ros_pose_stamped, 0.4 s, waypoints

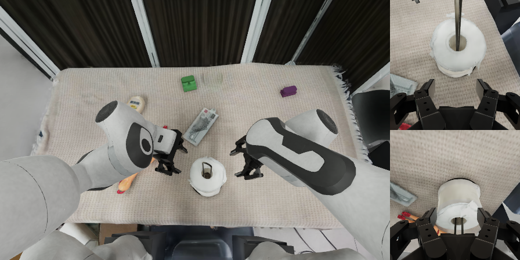R 313 -124 156, -9 50 -86, -98 -21 -2, 63. L 317 67 153, -11 -46 -88, -97 25 -1, 63. Camera 118 -14 888, 40 4 -92, 4 -100 -3
right_pose: {position: {x: 0.3133, y: -0.1243, z: 0.1558}, orientation: {x: -0.753, y: 0.603, z: 0.200, w: 0.172}}
right_gripper: {position: 0.0627}
left_pose: {position: {x: 0.3171, y: 0.0671, z: 0.1526}, orientation: {x: 0.591, y: -0.769, z: 0.155, w: 0.191}}
left_gripper: {position: 0.0631}

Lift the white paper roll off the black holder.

right_pose: {position: {x: 0.3031, y: -0.1011, z: 0.0836}, orientation: {x: -0.756, y: 0.602, z: 0.200, w: 0.162}}
right_gripper: {position: 0.0626}
left_pose: {position: {x: 0.3066, y: 0.0435, z: 0.0809}, orientation: {x: 0.590, y: -0.772, z: 0.144, w: 0.190}}
left_gripper: {position: 0.0630}
